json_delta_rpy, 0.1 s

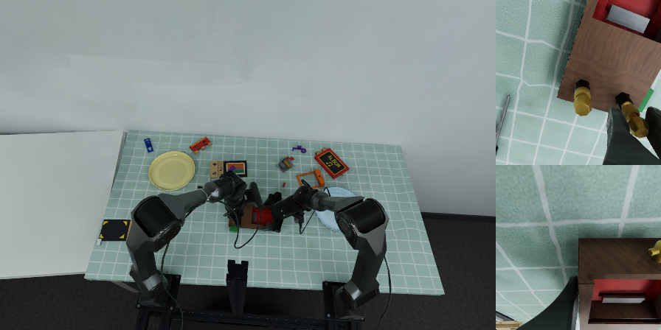R 261 -41 19, 1 50 -87, -100 3 0, 86. L 245 73 74, 1 0 -100, -96 -27 0, 24. Camera -141 30 1025, 53 1 -85, 6 -100 3

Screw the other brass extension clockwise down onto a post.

{"right": {"grip": 0.80}, "left": {"position": {"x": -0.3, "y": 0.2, "z": 0.4}, "rotation": {"roll": 0.2, "pitch": 0.2, "yaw": 11.0}, "grip": 0.23}}
